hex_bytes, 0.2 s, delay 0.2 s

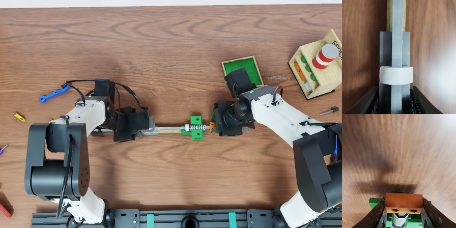R 103 857 259, -44 90 -2, 10 3 -99, 31. L -132 889 257, 50 87 1, 2 0 -100, 24. Camera 905, -3 94 33, 100 4 0

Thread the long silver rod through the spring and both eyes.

7DF7FD80F800800800FFF800800800800800800FFF
